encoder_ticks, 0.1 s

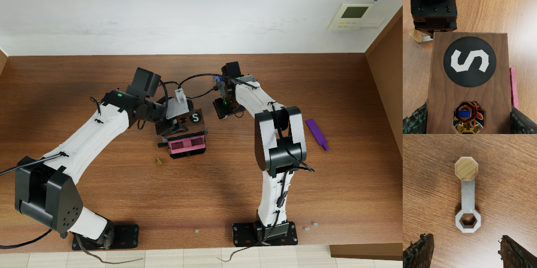R joints 11 119 86 -42 -3 -9, 438 -150 55, 24 10 -97, 36 -93 0, 56. L joints -25 94 75 -42 31 48, 323 5 189, 16 -65 -75, -98 -19 -5, 57. Camera -46 -36 878, 43 -2 -90, -2 -100 2
2174,3400,3031,1566,2016,1949,56,1760,3115,2904,1567,2403,2589,57

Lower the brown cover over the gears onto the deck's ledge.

2174,3400,3031,1566,2016,1949,57,1763,3133,2905,1568,2404,2585,17
